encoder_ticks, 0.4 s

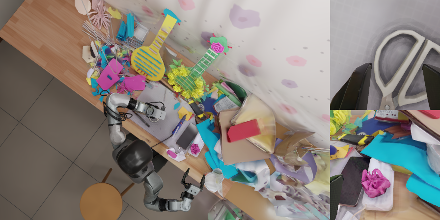R joints 19 -20 -63 -37 35 38 70, 175 -274 184, 88 40 -26, 40 -91 -6, 82. L joints -105 75 -108 -28 -89 42 6, 236 118 59, 22 -27 -94, -87 -49 -6, 42. Camera 219 21 1373, 5 6 -100, 74 -67 0
2262,1822,1328,1632,2445,2479,2847,82,854,2905,817,1724,1030,2526,2113,42

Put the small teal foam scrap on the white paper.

2262,1822,1328,1632,2445,2479,2847,82,861,2912,843,1735,1014,2521,2131,42
